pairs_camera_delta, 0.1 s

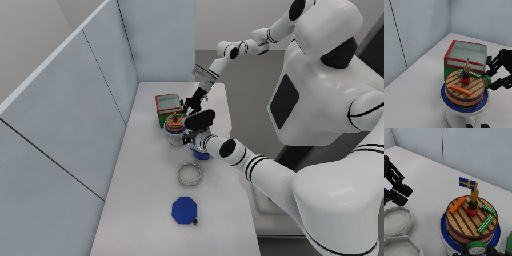R -24 -64 812, -54 80 26, -64 -59 48, 29. L -17 27 697, -37 -11 92, 87 -38 31, 16. Camera 730, 0 -64 -77

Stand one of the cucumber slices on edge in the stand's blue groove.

R: position x=-1 y=+3 z=+3 rotation rx=-0.1 ry=+0.0 rz=+0.1 grip=-10 | L: position x=+0 y=+0 z=+0 grip=-1
